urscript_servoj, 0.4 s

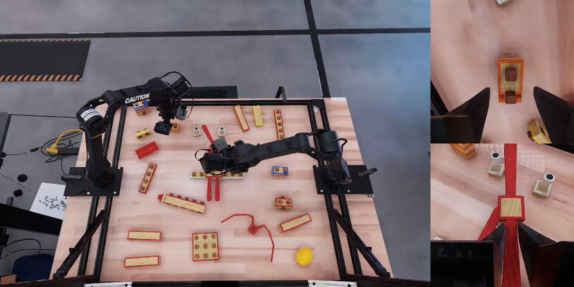R joints 1 119 88 -39 35 58, 91 0 90, 58 28 -77, 45 -89 1, 13. L joints 44 112 81 -60 0 58, 246 206 60, 0 0 -100, -97 25 0, 49. Camera -301 15 1024, 42 0 -91, -1 -100 0
servoj([0.0211, 2.0823, 1.5445, -0.6841, 0.6187, 1.0147]) # right
rq_move(213) # right
servoj([0.7635, 1.9576, 1.4134, -1.0390, 0.0083, 1.0112]) # left
rq_move(99) # left

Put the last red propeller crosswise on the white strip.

servoj([0.0907, 2.1388, 1.6319, -0.8519, 0.6643, 1.2478]) # right
rq_move(255) # right
rq_move(97) # left
